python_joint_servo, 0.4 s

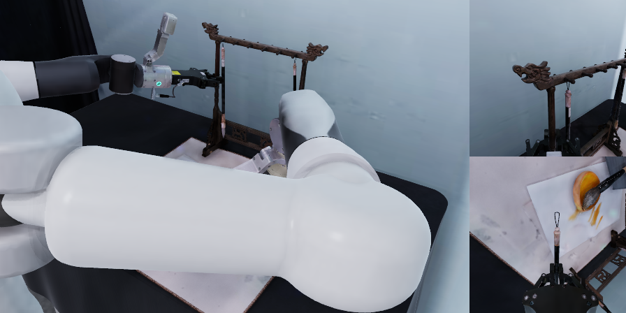R joints 78 54 -93 -88 -17 -29 45, 485 -171 107, 22 42 -88, 36 81 47, 7. L joints -56 34 60 -66 -58 7 -1, 711 141 229, 88 -43 -20, -45 -89 -4, 14. Camera -110 -555 657, 67 52 -53, 61 -79 0
right.servo_j([1.367, 0.950, -1.620, -1.531, -0.288, -0.499, 0.783])
right.gripper.move(0.007)
left.servo_j([-0.976, 0.587, 1.052, -1.144, -1.019, 0.129, -0.025])
left.gripper.move(0.014)

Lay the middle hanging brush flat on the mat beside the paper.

right.servo_j([1.362, 0.854, -1.704, -1.564, -0.586, -0.630, 0.860])
right.gripper.move(0.000)
left.gripper.move(0.007)
